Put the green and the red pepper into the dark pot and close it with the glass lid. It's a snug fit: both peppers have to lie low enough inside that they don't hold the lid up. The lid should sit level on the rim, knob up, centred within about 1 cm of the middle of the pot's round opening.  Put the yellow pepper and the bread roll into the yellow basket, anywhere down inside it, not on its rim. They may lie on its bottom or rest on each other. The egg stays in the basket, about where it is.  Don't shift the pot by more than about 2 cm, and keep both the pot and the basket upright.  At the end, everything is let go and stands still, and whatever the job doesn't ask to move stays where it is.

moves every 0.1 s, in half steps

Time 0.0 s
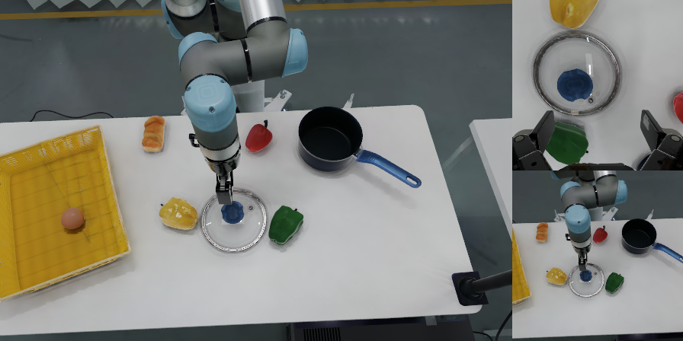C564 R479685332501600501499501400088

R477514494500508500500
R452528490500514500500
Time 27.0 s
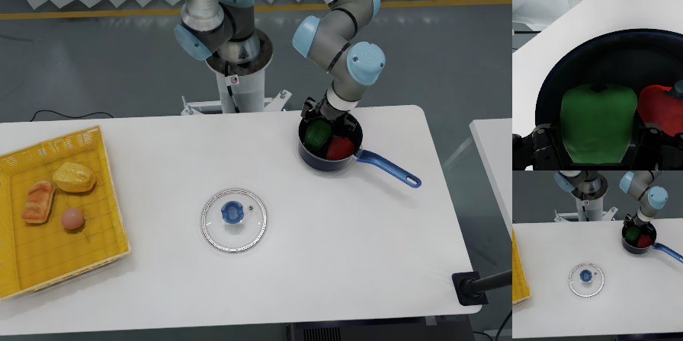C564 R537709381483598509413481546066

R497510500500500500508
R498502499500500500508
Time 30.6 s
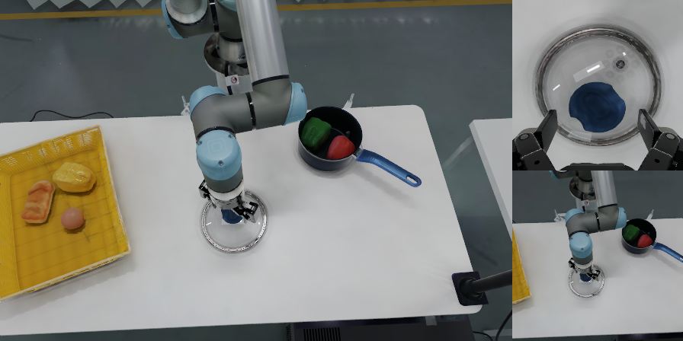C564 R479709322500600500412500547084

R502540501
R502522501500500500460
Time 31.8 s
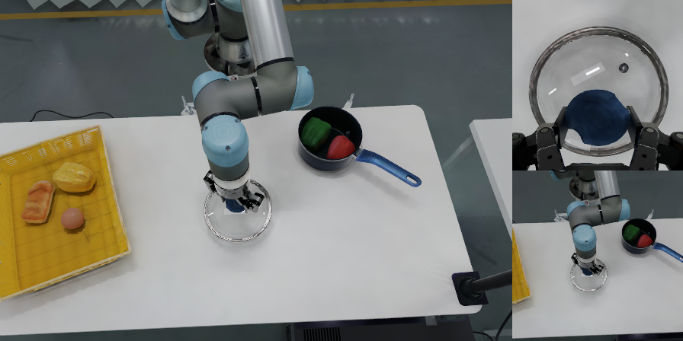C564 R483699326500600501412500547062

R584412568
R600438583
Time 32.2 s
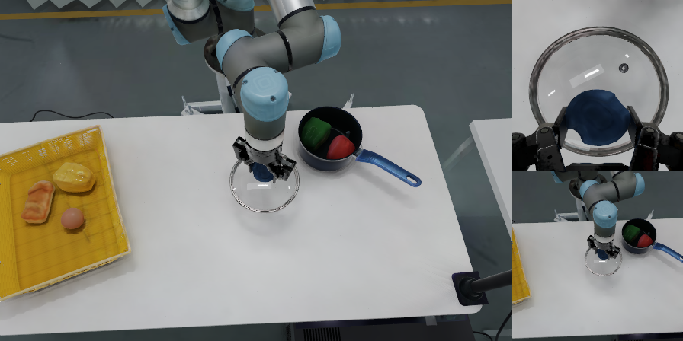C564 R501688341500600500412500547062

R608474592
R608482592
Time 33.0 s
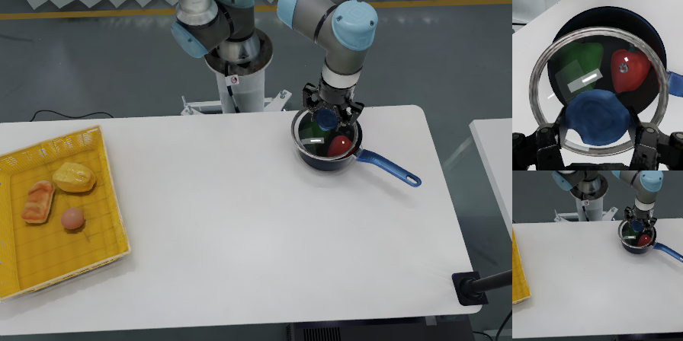C564 R538684372500600500412500547062

R544516538
R516512515
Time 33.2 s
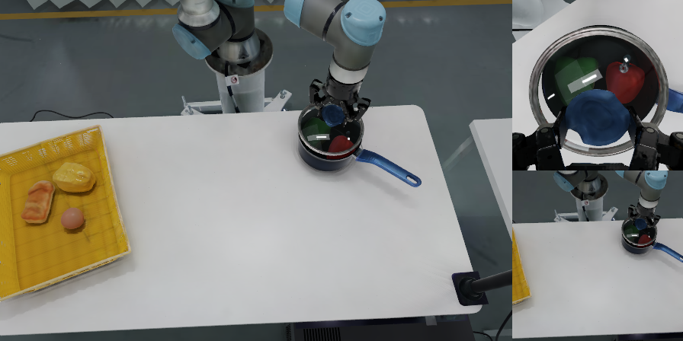C564 R543686376500600500412500547062

R508504506
hold
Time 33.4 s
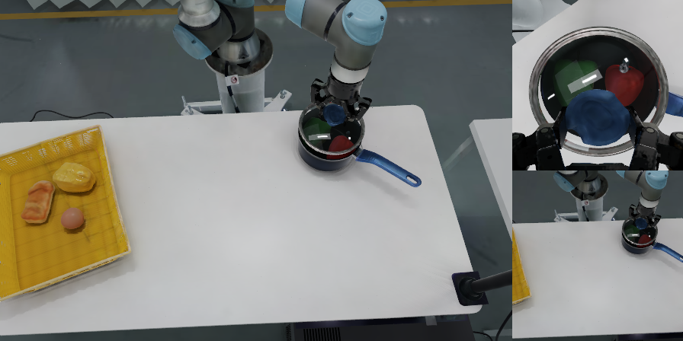C564 R543686377500600500412500547062

hold
R500514497
R500528497
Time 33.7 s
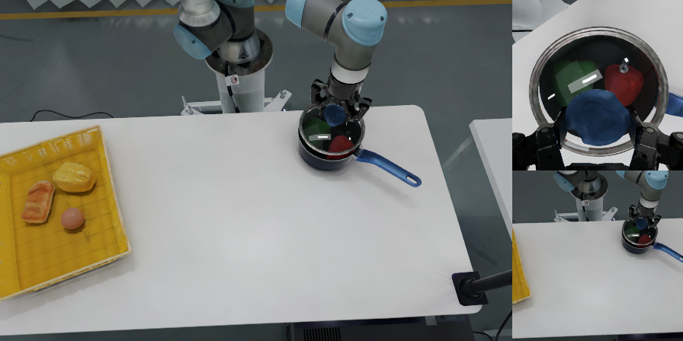C564 R544687376500600500412500547062

R498534499
R500528500
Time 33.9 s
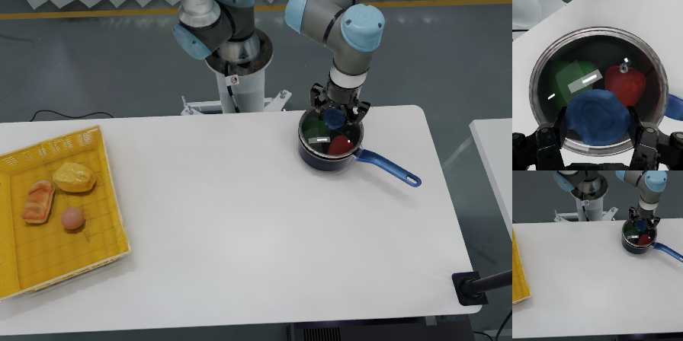C564 R544690376500600500412500547062

R500520500
R498516499
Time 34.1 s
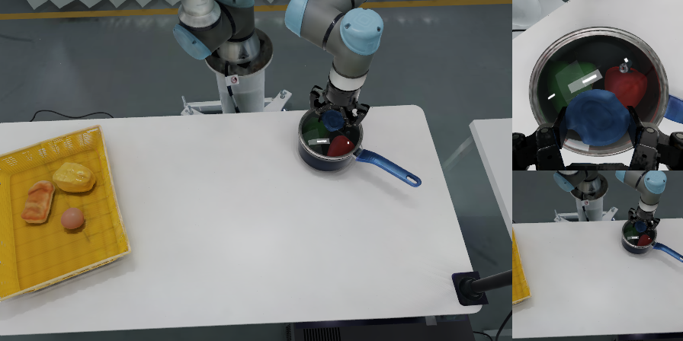C564 R544692376500600500412500547062

R497510500500500500518
R497506500500500500518
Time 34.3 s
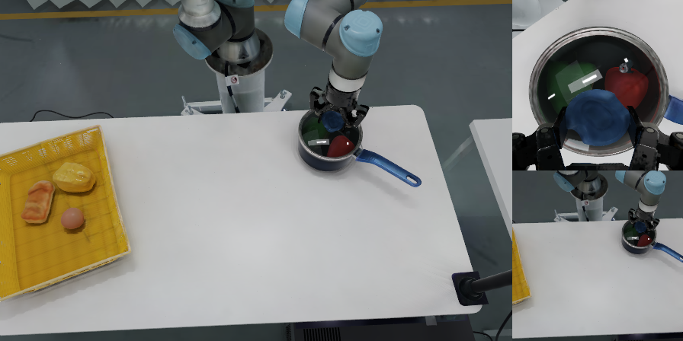C564 R544693376500600500412500547064

R500502500500500500518
R500500500500500500513
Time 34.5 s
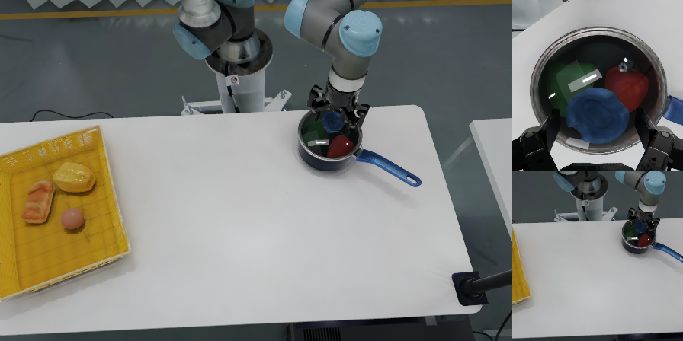C564 R543693376500600500412500547079

hold
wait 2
R500482500
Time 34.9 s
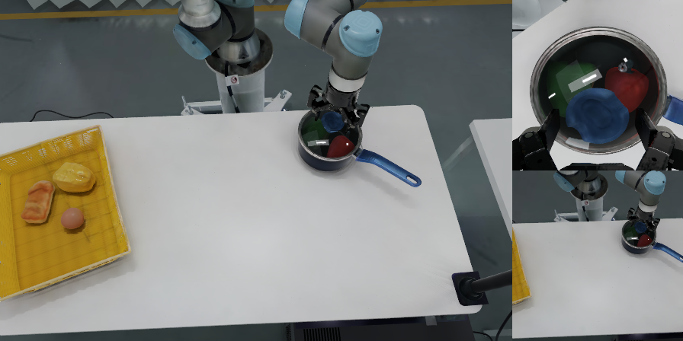C564 R543693376500600500412500547079

R500464500
R500428500500500500509
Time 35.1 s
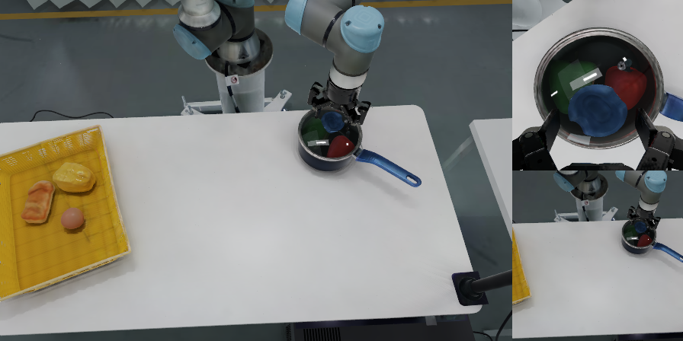C564 R543689376500600500412500547080

R500410500500500500509
R501410498500500500509
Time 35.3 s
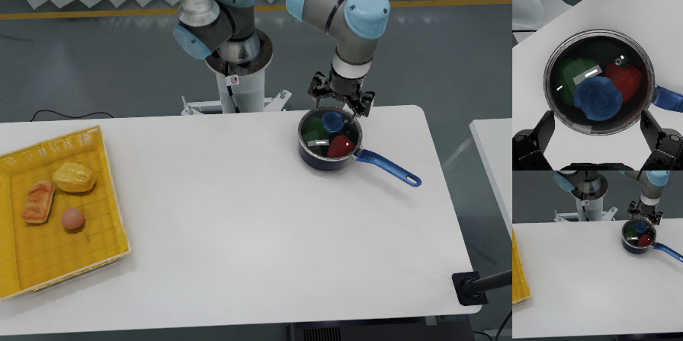C564 R543682376500600500412500547088

R500426500
R500458500
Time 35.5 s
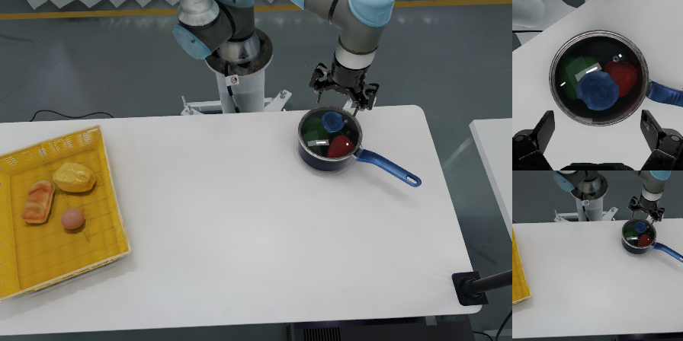C564 R543675376500600500412499547088

R500480500
hold
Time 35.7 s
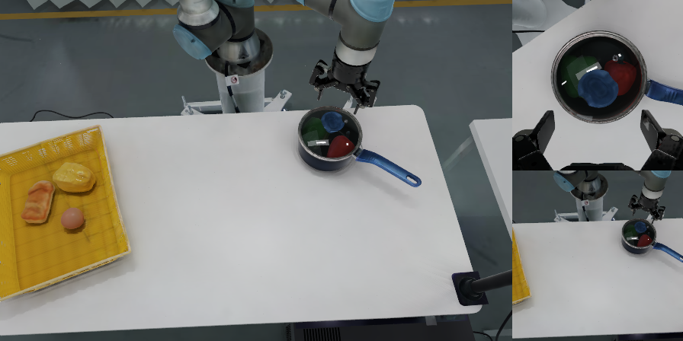C564 R543673376500600500412500547088

hold
hold
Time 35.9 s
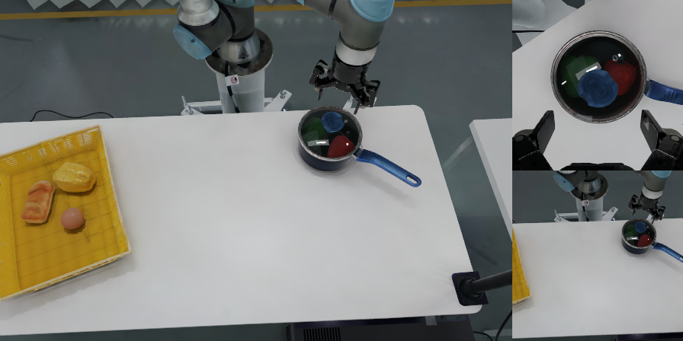C564 R543673376500600500412500547088

hold
hold
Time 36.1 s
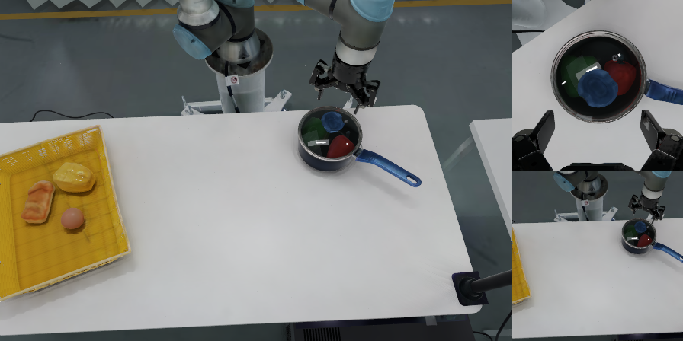C564 R543673376500600500412500547088

hold
hold
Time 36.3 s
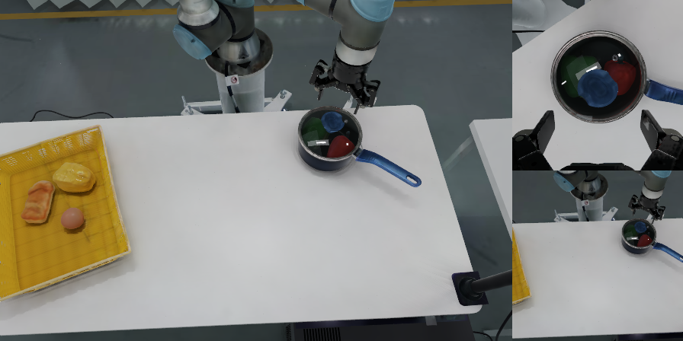C564 R543673376500600500412500547088

hold
hold
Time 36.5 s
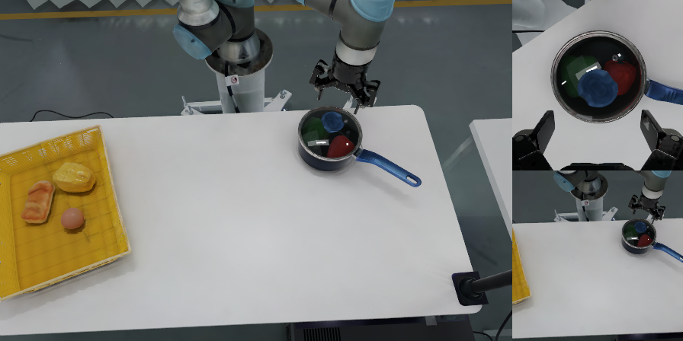C564 R543673376500600500412500547088

hold
hold
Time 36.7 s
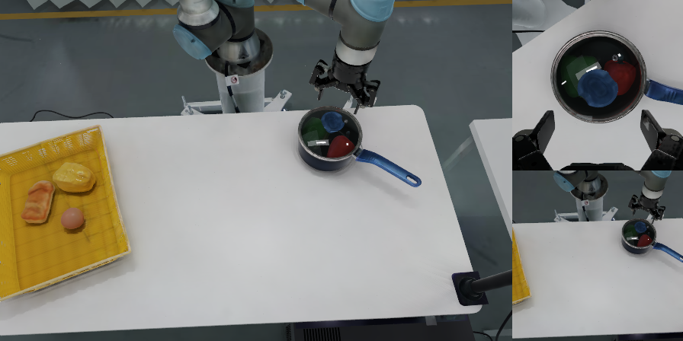C564 R543673376500600500412500547088

done
